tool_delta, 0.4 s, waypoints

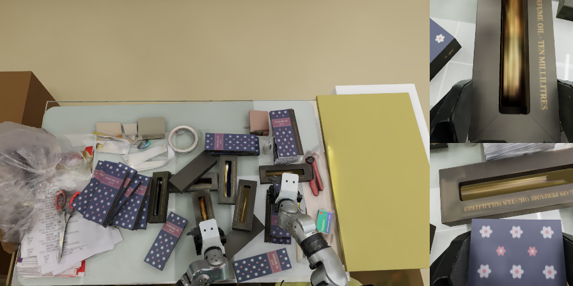R 220 1072 293, 8 75 66, 99 0 -12, 61. L -13 1080 163, -14 75 65, 98 2 19, 56. Camera 1117, 1 92 38, 100 -1 0

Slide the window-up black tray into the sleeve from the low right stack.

R499493491507500493494 L502496495494500505495
